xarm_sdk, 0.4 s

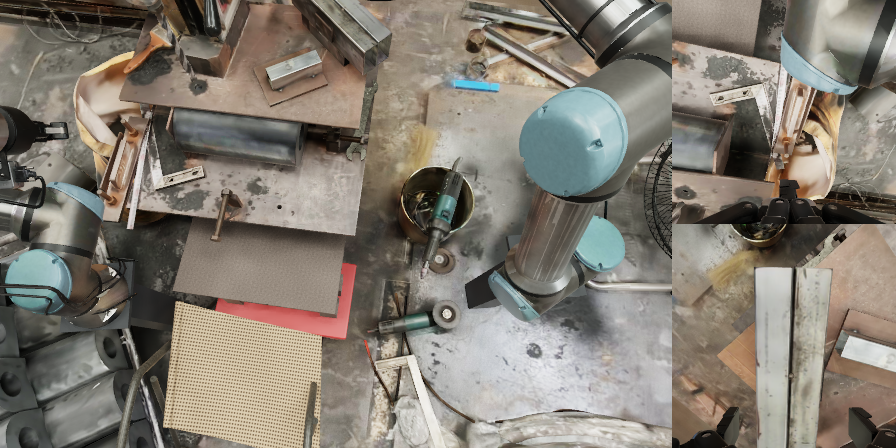R 551 -89 360, 22 15 -96, -59 80 -1, 88. L 247 467 348, 47 3 -88, 0 100 4, 0. Camera -186 -29 1035, 31 -1 -95, -7 -100 -1
right.set_servo_cartesian([551.3, -89.0, 359.8, -179.5, 15.6, -143.5])
right.set_gripper_position(850)
left.set_servo_cartesian([246.9, 467.0, 347.7, 177.4, 28.1, 178.6])
left.set_gripper_position(0)

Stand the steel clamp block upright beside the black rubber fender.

right.set_servo_cartesian([551.4, -89.4, 361.0, -179.5, 15.7, -143.5])
right.set_gripper_position(849)
left.set_servo_cartesian([252.7, 493.5, 352.4, 180.3, 28.2, 181.9])
